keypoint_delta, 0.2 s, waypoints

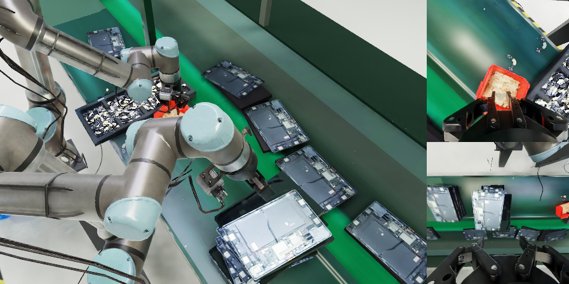R 104 688 455, 37 89 26, -56 -1 83, 87. L -148 1018 999, 0 100 0, -98 0 20, 31. Camera 1096, 1 77 63, 100 -1 0

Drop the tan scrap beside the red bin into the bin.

L500500500526500494475500505
